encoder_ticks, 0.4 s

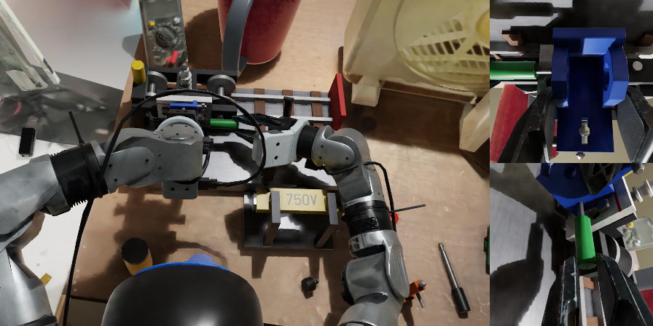R joints -51 -37 17 35 1 -32 55, 396 -68 81, 44 84 -31, 65 -7 75, 14. L joints -107 40 -83 3 36 -17 -71, 386 15 105, 71 -2 -71, 3 100 0, 39. Camera -3 -2 716, 46 -10 -88, -5 -99 9
1468,1629,2237,2441,2060,1680,2670,14,832,2505,1101,2085,2452,1854,1242,39

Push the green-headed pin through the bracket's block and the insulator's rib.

1464,1647,2247,2425,2052,1702,2656,0,834,2507,1102,2081,2454,1853,1248,0
